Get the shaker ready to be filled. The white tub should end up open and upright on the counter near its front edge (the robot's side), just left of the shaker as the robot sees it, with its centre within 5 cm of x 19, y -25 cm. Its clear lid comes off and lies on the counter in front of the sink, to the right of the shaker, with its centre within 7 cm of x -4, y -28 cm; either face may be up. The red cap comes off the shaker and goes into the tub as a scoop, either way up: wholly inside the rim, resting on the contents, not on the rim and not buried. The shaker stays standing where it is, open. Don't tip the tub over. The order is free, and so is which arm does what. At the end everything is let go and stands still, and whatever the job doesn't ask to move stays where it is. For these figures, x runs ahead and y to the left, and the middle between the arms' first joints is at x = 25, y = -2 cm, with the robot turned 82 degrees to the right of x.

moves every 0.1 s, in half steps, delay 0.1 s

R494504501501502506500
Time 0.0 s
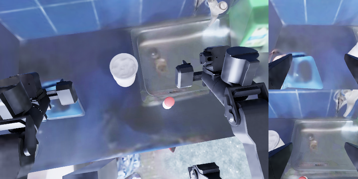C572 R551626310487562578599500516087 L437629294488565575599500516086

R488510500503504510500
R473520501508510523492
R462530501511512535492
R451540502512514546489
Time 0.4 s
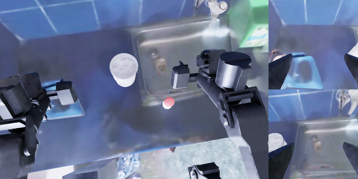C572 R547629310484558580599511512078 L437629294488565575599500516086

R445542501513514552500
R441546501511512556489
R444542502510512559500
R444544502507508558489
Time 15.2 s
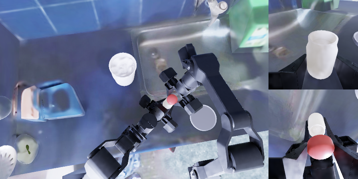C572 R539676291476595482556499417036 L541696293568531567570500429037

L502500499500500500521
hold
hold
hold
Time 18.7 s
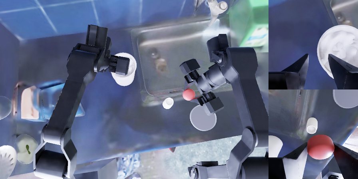C572 R550658291472596492543505410036 L477662326510589544598500478032

L507552517500500500495
L505546518
L503528517
L501520511
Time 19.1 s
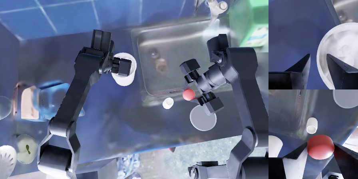C572 R550658291472596492543505410036 L479671329510589544597500477026

L499508503500500500474
L501502502500500500474
L500500500500500500488
L500500500500500500494
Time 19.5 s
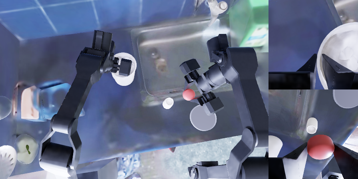C572 R550658291472596492543505410036 L479673330511589544597499477006

L500502500500500500494
L497500499500500500494
L500490500
L502480499
L500458500
L500438500
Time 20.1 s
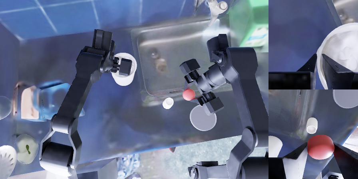C572 R550658291472596492543505410036 L479672329511590542597499477005

L499446503
L502458503
L502476503
L501484502
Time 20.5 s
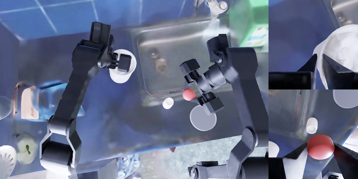C572 R550658291472596492543505410036 L478664330509590542597500477005

L501490502
L501490502
L499492503
L501492502
L501492502
L503496501
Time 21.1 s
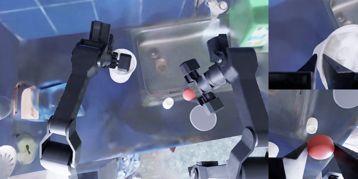C572 R550658291472596492543505410036 L478663330510590542597500477005

hold
hold
L506498490500502500495
L514498481500504500495
L533500452500512500495
